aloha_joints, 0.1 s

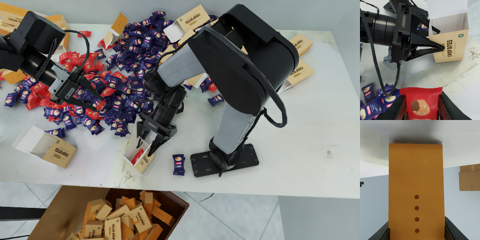R joints 36 93 39 -52 -59 72, 65 -175 71, -61 62 -49, -71 -70 0, 40. L joints -56 121 103 -44 50 72, 172 -81 168, -46 -68 -57, -70 67 -24, 29. Camera -121 -246 599, 43 -7 -90, -18 -98 -1
[-0.971, 2.116, 1.799, -0.763, 0.869, 1.258, 0.29, 0.622, 1.626, 0.684, -0.902, -1.035, 1.259, 0.41]

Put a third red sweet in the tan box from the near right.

[-1.014, 2.118, 1.724, -0.471, 1.097, 0.997, 0.18, 0.622, 1.626, 0.684, -0.902, -1.035, 1.259, 0.39]
